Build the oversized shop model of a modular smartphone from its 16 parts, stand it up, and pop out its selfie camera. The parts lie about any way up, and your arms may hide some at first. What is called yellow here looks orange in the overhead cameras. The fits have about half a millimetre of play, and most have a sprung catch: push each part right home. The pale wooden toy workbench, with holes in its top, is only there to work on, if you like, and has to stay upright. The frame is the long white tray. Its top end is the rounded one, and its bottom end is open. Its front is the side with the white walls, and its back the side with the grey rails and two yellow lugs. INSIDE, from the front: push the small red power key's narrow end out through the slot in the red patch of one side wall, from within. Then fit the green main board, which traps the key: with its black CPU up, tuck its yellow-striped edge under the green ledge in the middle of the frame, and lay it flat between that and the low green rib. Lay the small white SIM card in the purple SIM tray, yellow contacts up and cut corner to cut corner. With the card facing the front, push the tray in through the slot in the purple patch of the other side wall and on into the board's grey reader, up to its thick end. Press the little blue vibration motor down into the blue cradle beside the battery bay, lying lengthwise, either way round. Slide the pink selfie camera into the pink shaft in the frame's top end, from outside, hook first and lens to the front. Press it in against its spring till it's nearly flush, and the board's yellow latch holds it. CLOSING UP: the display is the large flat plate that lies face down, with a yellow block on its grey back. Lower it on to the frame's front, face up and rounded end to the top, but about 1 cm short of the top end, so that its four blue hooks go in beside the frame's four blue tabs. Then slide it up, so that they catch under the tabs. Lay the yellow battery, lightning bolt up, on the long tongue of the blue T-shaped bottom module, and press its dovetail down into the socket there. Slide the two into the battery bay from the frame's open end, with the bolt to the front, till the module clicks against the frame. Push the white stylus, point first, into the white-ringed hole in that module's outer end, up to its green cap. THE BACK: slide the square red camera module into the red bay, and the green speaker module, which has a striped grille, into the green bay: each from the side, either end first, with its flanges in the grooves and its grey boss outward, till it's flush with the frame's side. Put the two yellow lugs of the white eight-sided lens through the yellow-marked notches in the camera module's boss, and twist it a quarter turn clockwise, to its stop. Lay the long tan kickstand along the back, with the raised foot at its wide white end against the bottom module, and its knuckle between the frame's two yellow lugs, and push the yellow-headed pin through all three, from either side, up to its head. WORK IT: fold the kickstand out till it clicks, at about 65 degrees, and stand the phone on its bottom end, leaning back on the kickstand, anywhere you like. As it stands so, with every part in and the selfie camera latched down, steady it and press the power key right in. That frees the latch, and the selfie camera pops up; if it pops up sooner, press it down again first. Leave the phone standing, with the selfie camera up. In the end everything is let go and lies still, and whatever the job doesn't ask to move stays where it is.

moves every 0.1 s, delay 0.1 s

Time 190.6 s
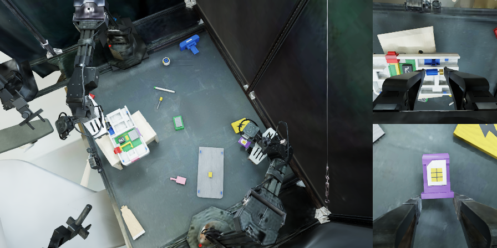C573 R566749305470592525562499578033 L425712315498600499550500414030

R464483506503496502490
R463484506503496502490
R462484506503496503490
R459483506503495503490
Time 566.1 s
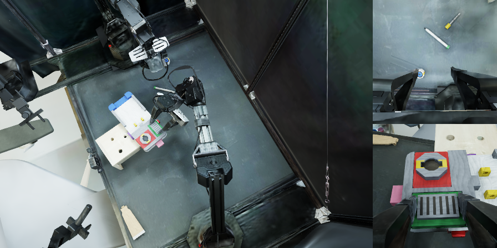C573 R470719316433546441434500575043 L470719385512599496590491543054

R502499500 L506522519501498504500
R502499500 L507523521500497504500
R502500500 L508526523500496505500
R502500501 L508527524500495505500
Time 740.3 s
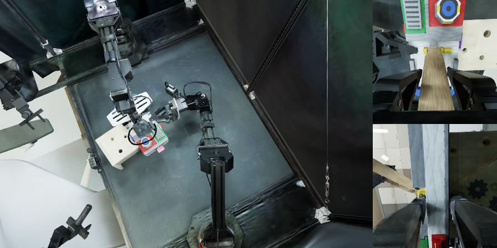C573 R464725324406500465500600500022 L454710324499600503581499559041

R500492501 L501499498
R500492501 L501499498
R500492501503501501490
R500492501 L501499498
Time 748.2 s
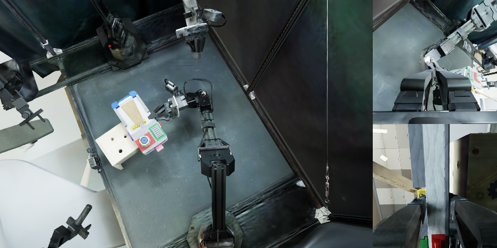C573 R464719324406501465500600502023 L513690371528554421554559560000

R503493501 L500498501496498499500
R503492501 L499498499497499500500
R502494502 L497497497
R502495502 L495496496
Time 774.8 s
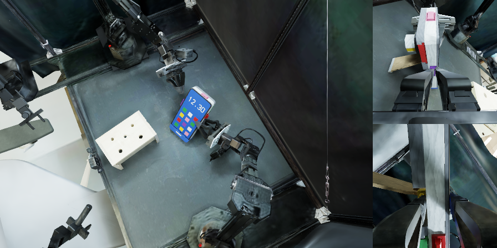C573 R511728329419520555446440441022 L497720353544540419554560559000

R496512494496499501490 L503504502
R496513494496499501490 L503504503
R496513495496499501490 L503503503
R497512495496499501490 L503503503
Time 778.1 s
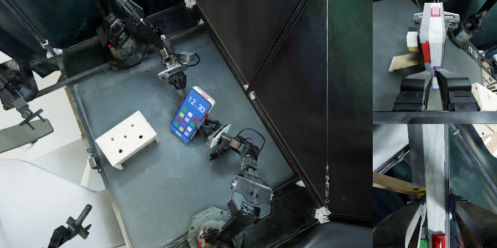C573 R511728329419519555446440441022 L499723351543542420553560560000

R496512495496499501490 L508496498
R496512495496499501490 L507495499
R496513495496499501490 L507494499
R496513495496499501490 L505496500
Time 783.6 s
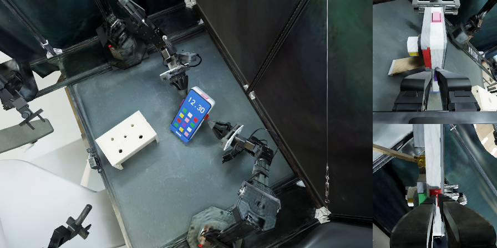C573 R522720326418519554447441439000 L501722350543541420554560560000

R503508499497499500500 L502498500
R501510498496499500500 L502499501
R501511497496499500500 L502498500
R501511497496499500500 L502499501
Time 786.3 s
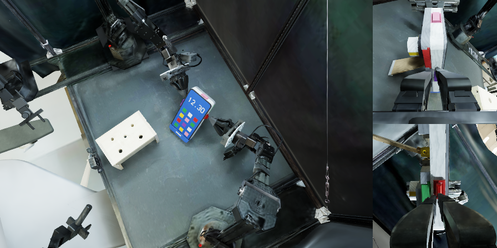C573 R523719328418519555446442439000 L501722350543541420554560560000

R497515499496499500500 L502498501
R496515498496498500500 L502499501
R496515498496498500500
R497515498496499500500 L502498500
R496516497495498500500
R496515497496498500500 L502498501
R497515498496499500500 L501499501
R497515498496499501500 L502499500
R496515498496498501500 L502499500
R496516497495498500500 L502499501
R496515498496498500500 L501499501
R496515497496499500500
R495515498496499500500 L502499501
R494516498496499500500
R493517498496499500500 L501499501
R491517497495498500500
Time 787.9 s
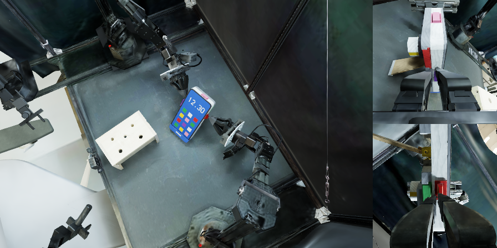C573 R523719329419519555446442439000 L501722350544541420554560560000

R490519497495498501500
R490518497495498501500
R491518498495499501500 L502499500
R490518499495498501500
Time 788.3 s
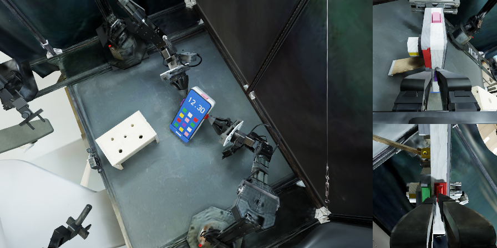C573 R522719329418519555446442439000 L501722350544541420554560560000

R489518499495498500500 L502499500
R489518499495498500500 L502499500
R489517500496498500500 L503499500
R489517500496498500500 L502499499
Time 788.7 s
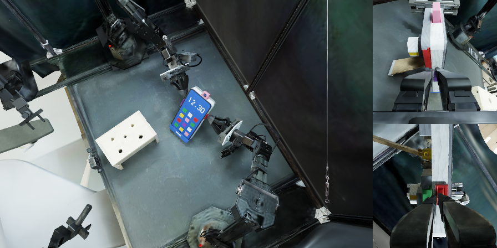C573 R521720330419519555445442440000 L501722350544541420554560560000

R490517500496498500500 L502499499
R489517499496498500500 L503499500
R489516500496497501500 L503499500
R489516500496497501500 L502498499
R488516499496497501500 L503499499
R488515498496497500500 L503498499
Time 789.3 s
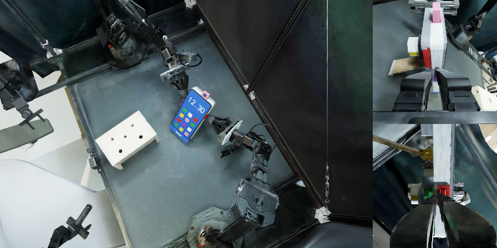C573 R521720331419519555445442440000 L501722350543541420554560560000

R489516498496497500500 L502499499
R488515499496497500500 L502499499
R488515499496497500500 L503498499
R488515498496497500500 L502499499
R488515498496497500500 L502499499
R488516498496497500500 L502499499
R488515499496497500500 L503498499
R488515498496497500500 L502499499
R488515498496497500500 L502499499
R487515498496497500500 L502499499
R487515499496497500500 L503499499
R486514499496497500500 L503498499
R484514498496497500500 L503499499
R483515498496497500500 L503499498
R481514499496497500500 L503498498
R481514498496497501500 L504498499
R480514498496496501500 L504498498
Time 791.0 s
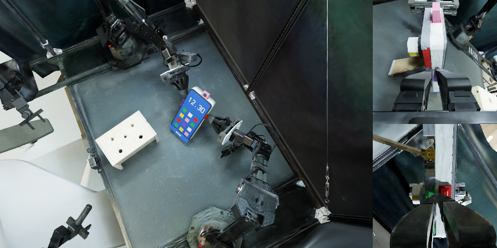C573 R521720331420519556445442441000 L501722350543541420554560560000

R479515497496496500500 L503498498
R480514498496496500500 L503498498
R479514497496496500500 L503498498
R480514498496496500500 L503498498
R480514497496496501500 L503498498
R480514497496495501500 L503498498
R480514497496495501500 L503498498
R480515497496496500500 L503498498
R479515497496495500500 L504497498
R479514497496495500500 L503497498
R480514497496496501500 L504498499
R479514497496495500500 L503498498
R479514498496495500500 L503498498
R500500500500500500500 L500500500
hold
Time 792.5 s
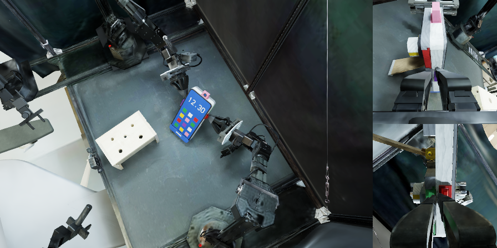C573 R522720331420519557444442441000 L501722350544541420554560560000

R498502500
R496506499
R496505499
R500501500500500500500
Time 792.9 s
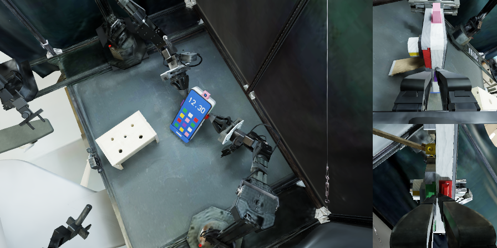C573 R522719331421519558443442441000 L501722350544540420553560560000

R501499501
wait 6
R500503499 L500501500
R500502499
hold
R499502499
hold
R500502499
R500503499
R500502499
R499502499
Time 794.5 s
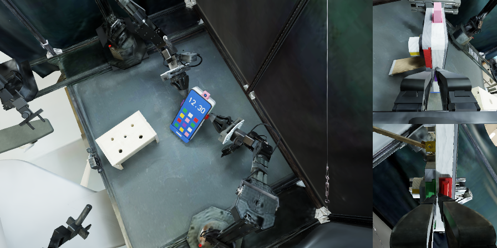C573 R523719332421519558443442441000 L501722350544541420553560560000

R499502499
hold
R500502499
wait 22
R502500499 L498498502
R504500497 L496498504
R507499493 L493496508
R510499490 L490496512
R510498490496502503500 L496486516502502502500
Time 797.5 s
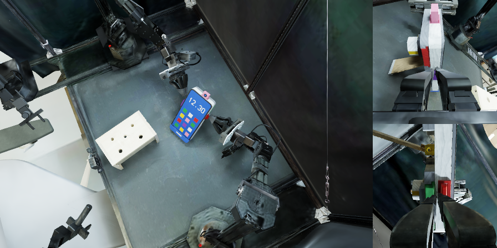C573 R523719330420519557444442441000 L500720352544540420554560559000

R508497492492503506500 L503478518503503504500
R504498495490503507500 L512470518506504504500
R502498497491502507500 L516467517507506503500
R501498498491502507500 L522469511509508503500
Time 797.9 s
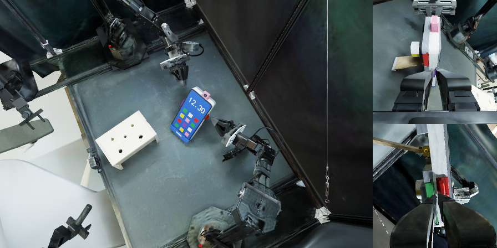C573 R525719328421519558446433449000 L501713357538545419550563559000

R502498498490503507500 L527472507509509505500
R502499498487504509500 L529479500509509506500
R501499497485504511500 L530484495509508506500
R501499498483505512500 L529491486509507505500
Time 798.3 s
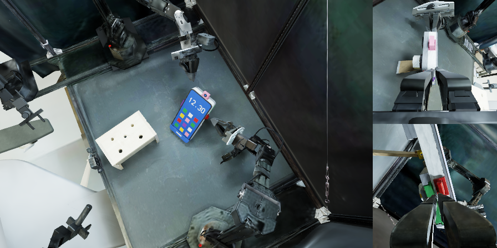C573 R525720328421520557453420462000 L509703358525555421552562559000

R501499498484505511500 L527497482507506505500
R501499498489503507500 L518499484504505503500
R501499499491502506500 L514499483503504502500
R501500499490503507500 L513498483503504502500
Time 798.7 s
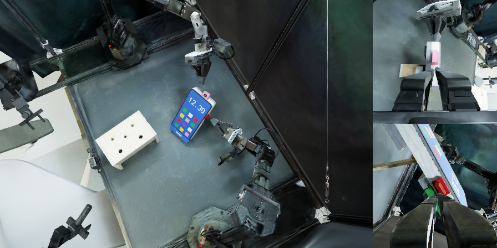C573 R525720328421521557462410480000 L517703354516563424551560561000

R500499499491503507500 L512498484503504501500
R500499499493502505500 L509498487502503501500
R500498499490503507500 L508497489501502501500
R500499498488503508500 L507497489
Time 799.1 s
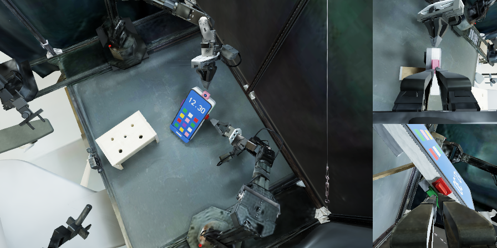C573 R525721327421521557469405491000 L521703350511566426552560561000

R500499499489503507500 L506497491500502500500
R499499498487503509500 L504497493
R499499498485504511500 L502496495
R499499498483504513500 L501496496
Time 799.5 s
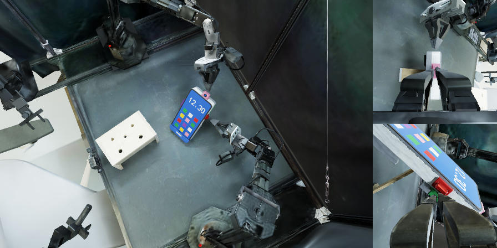C573 R525721327421522557479403508000 L522704348509567426552560561000

R498500497482504513500 L501495496
R500500498485504510500 L501495496
R499499498489503508500 L501496496
R499499498490502507500 L501496496
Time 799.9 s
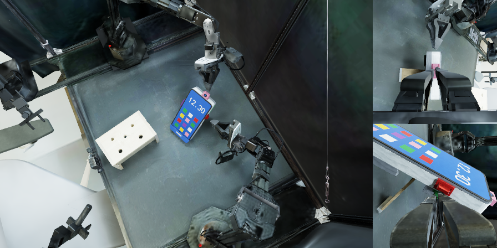C573 R525722326421522557494404529000 L522704348509567426552560561000

R499499498490502507500 L501496496
R499499498487503509500 L500497495
R499498498485504511500 L501495496
R499498498484504512500 L501496496
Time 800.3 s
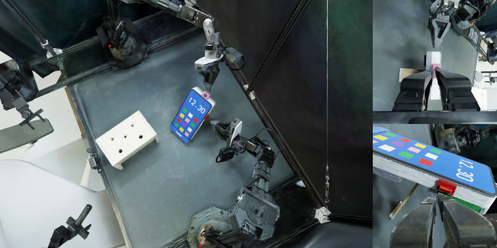C573 R525723326421523557505410543000 L522704348509567426552560561000

R498499498483504512500 L501495496
R498499498487503510500 L501495496
R499498499492502507500 L501495496
R499498500496501504500 L501497497
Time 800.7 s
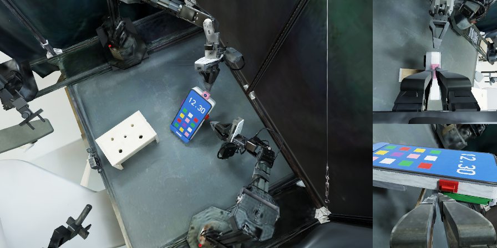C573 R525723325421524556518421559000 L522703348509567426552560560000

R499498500 L500497497
hold
R499498500 L500498499
R499498500
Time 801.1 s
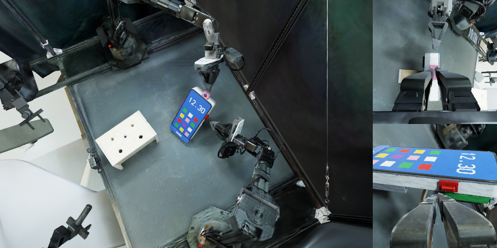C573 R525723325420523556520423561000 L522703347509567426553560560000

R499498500
hold
L500501499
R499498500 L499502499
L498505498
L496508497
L493510497
L493510497
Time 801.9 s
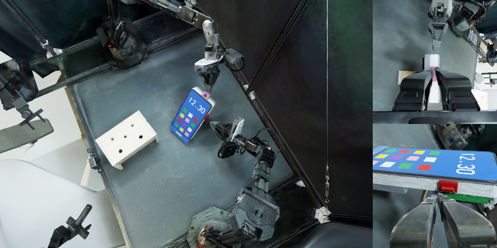C573 R525723325420523556520423561000 L522704346510566426553560560000

L494510497
L494509498
L494508498
L493510498
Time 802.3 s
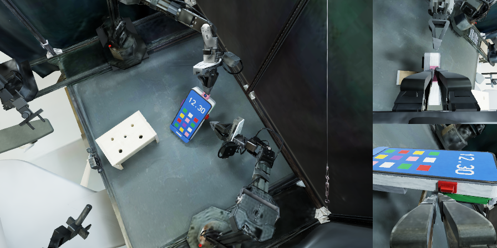C573 R525723325420523556521423561000 L522706345510566426552560560000

L492509497
L492509496
L491509497
L492509497
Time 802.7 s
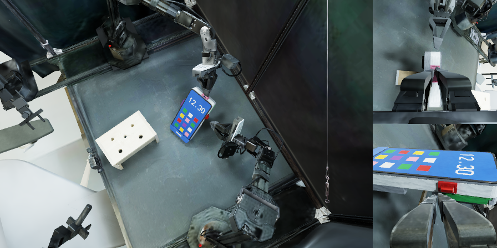C573 R525723325420523556521423561000 L521708344511566425552560561000

L491509497
L491509497
L490510497502502501500
L491509497502502501500
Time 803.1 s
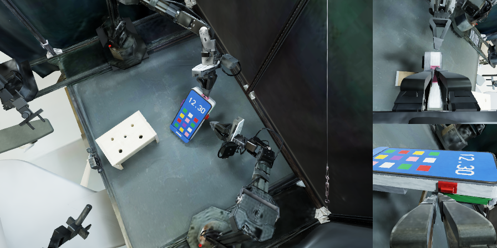C573 R525723325420523556521423561000 L521708344512565425552560561000

L491509497502502501500
L491508497502503501500
L491509497502503502500
L491508497501502502500
L491508497501502502500
L492509498502502501500
L491508498502502501500
L492508497501502502500
L492508498501502502500
L491509498502502502500
L492509498502502502500
L491509497502502501500
L491509497
L490511496501502502500
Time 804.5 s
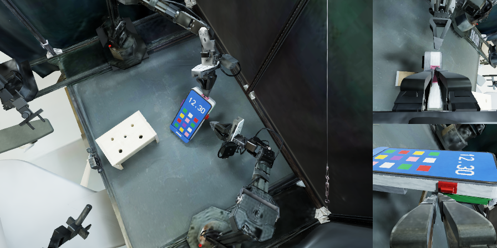C573 R525723325420523556521423561000 L521709344513565425552560561000

L489512495501503502500
L488513496502503502500
L489513496502503501500
L489511496502503502500
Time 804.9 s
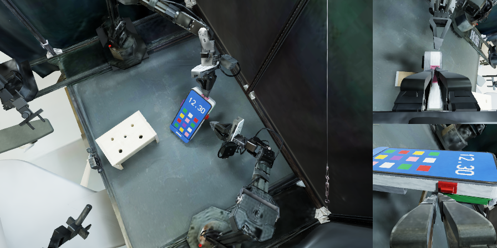C573 R525723325420523556521423561000 L521709344513565425552560561000

L490512497502503502500
L490510497502503502500
L490510497502502502500
L490511498502503502500
L490510497502502502500
L490510497502503501500
L491510498502502502500
L490510497502503502500
L490510497502503502500
L490510497502502502500
L490510497502502502500
L490509497501503502500
L490510497502503502500
L490511497502503502500
L491510497502503502500
L490510497502503502500
L491509497502502502500
L490510497502502502500
L491509497502502502500
L490510497502503502500
L491510498502503502500
L492507499502502502500
L493505499502503501500
L497500502502503502500
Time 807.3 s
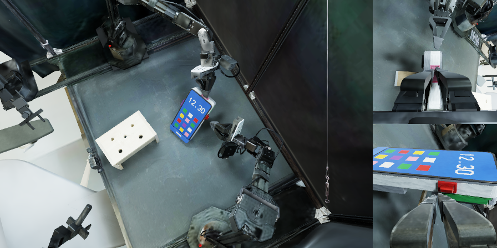C573 R525723325420523556521423561000 L520709344513565425552560561000

L500494505501503501500
L503490507
L507488510
L502490516499497498500
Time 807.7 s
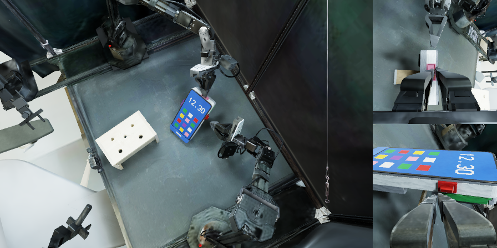C573 R525723325420523556521423561000 L519707344509566425554560559000

L494494521497495497500
L482495526494493494500
L474499529493492492500
L471502528492490492500
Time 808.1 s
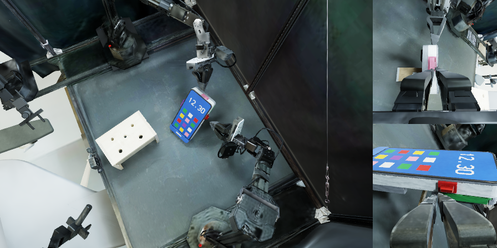C573 R525723325420523556521423561000 L516704350516562423554560559000

L470507526492490492500
L471515518491489492500
L473522512490488492500
R500500501 L478528503492490495500
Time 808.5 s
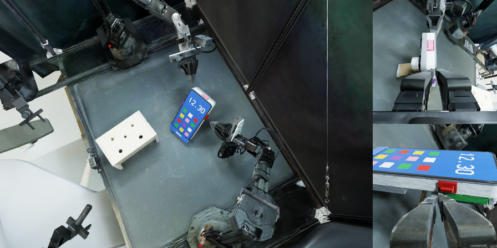C573 R525723325420523556521423561000 L506705357533550420555559559000

R499500501 L481531495495492497500
R498500504 L485530491497495500500
R496501505 L489527491498497501500
R497500506 L492523493
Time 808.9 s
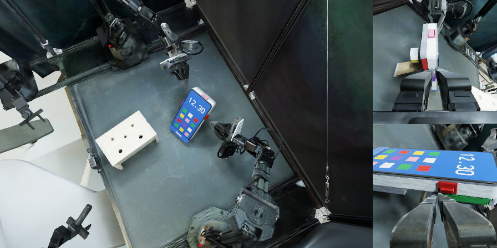C573 R524723325420523556521423561000 L501713356543541420555559559000

R498500506 L493521494500499502500
R498500506 L494519494
R498500506 L494519495501499502500
R498500506 L494519496
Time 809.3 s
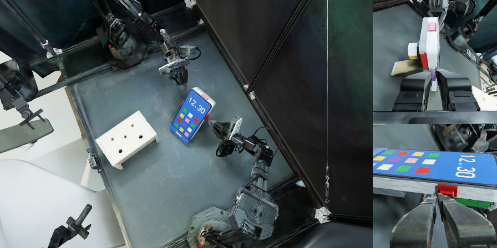C573 R523723326420523556520423561000 L500717353545540420554560560000

R500500505 L494515498
R499500504 L497515498
R499500504 L499513497
R499500504 L498512497
